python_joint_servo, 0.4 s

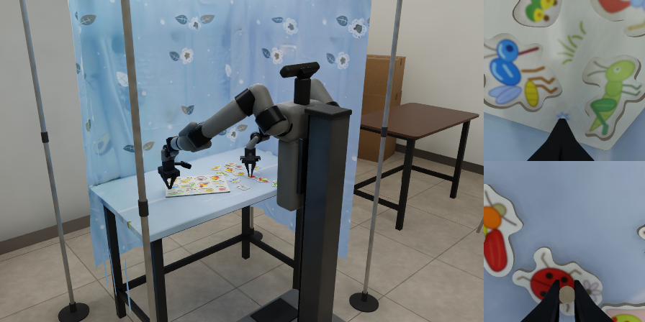R joints -36 39 -45 -84 -34 -25 -77, 447 -154 16, -14 11 -98, 64 77 0, 11. L joints -46 32 -47 -63 -28 10 -71, 544 257 30, 0 0 -100, -100 9 0, 0. Camera -1060 1173 820, 72 -61 -34, -65 -76 0
right.servo_j([-0.621, 0.683, -0.793, -1.461, -0.597, -0.438, -1.345])
right.gripper.move(0.011)
left.servo_j([-0.794, 0.553, -0.827, -1.093, -0.487, 0.171, -1.240])
left.gripper.move(0.000)

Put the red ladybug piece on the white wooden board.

right.servo_j([-0.625, 0.692, -0.795, -1.478, -0.587, -0.426, -1.352])
right.gripper.move(0.004)
left.servo_j([-0.790, 0.556, -0.830, -1.098, -0.485, 0.180, -1.228])
